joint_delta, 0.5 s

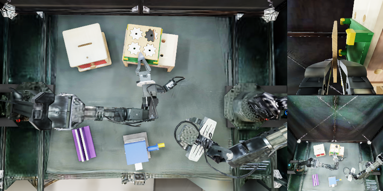R joints 35 -15 40 -36 58 79, -86 -168 141, 29 43 -85, -89 44 -8, 64. L joints -4 43 -11 84 98 -32, 182 -2 179, 100 9 0, 0 -1 -100, 8. Camera -2 2 884, 6 -2 -100, 0 -100 2

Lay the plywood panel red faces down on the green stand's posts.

L499513502502502491492
